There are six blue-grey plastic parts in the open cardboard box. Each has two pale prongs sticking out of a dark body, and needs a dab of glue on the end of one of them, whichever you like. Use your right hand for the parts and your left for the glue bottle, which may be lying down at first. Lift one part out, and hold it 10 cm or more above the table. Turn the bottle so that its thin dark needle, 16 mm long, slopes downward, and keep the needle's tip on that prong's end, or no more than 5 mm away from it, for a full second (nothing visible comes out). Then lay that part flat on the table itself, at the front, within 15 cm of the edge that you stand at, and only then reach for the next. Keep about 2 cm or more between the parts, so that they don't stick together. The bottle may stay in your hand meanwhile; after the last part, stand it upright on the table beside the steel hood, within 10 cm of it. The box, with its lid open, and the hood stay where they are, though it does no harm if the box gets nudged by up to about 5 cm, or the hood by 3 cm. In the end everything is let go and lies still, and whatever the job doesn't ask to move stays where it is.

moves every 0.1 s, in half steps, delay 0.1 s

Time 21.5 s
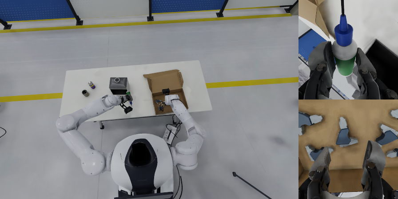C568 R539822373497596526599500514059e581763289 L455793372553575541426564480037e374711294

hold
L502496502
L500496502
L500498502
hold
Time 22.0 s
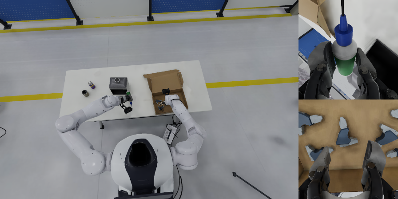C568 R539822373497596526599500514059e581763289 L455793372553574541426564480037e373711293

hold
R500526502
R498552502
R500554496
R502540494
R502524498e508492506
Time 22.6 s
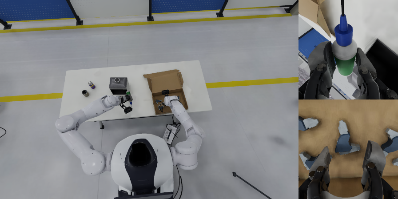C568 R538830373496596527599500514059e579765288 L455793372553574541426564480037e373711293

R502518496e510488508
R506506500500500498475
R502502500500500500476
R500500502500500500485
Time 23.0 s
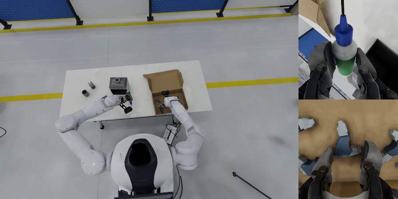C568 R538833373496596526599500514049e580764289 L455793372553574541426564480037e373711293

R502500502500500500488
R502500500500500500488
R500502500500500500488
R500484500 L506490506510504490490
R500466500 L512480512522508482490
R494448502506488502490 L506482514526506481490
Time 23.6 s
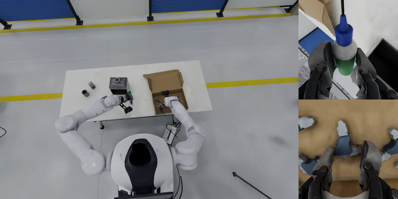C568 R539831372497597526599500514048e581763289 L457790373558568544429569486036e372712293

R488440502510478504490 L508484512528506481490
R484440498512470506490e544470493 L510482512528506479490
R482442496514466506490e546468491 L508482514526506479490
R482446498516466504490 L506482516528504481490
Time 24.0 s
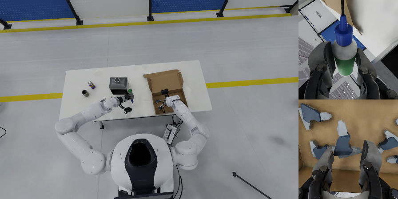C568 R536820373489594531595502530048e587759288 L460785376570548552440580506036e370716290

R476448496516466506490 L506482518528504481490
R474454495516466508490 L508484514526502481490
R472458495516466508490 L508484514528502481490
R464464491512466508490 L510484512528502481490
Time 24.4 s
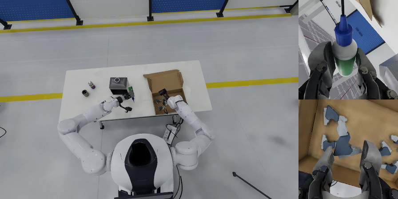C568 R531810372476590537585501553048e593755285 L462780380577526558453584526036e371721290

R458468489512466510490 L506486514528502483490
R452474491512466512490 L516494516514504490490
R450478489510468512490 L524504518500506494490e522524516
R444482485510468512490 L540500521498512494490e532522523
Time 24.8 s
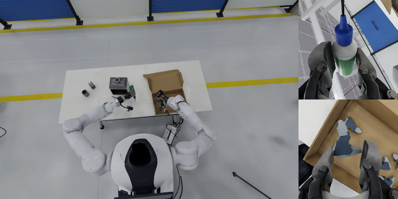C568 R522804370460584537569501573048e595753284 L465778382581510558462584539036e375727293

R438484485512466512490 L547502525496516494490
R442488485510466512490 L548504523494516494490
R450490487506466514490 L546506521494516494490
R458492491504470512490 L546510513496514496490
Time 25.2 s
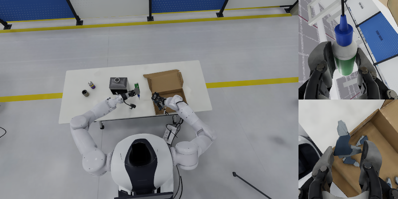C568 R510801367444577531548500588048e594754285 L476778386588508547471587540036e384730298

R464494495504476510490 L538508509498512496490
R470496495502480510490 L532506503496510496490
R486500498502490504490 L516506506
R488498498502492504490 L514504502498504498490
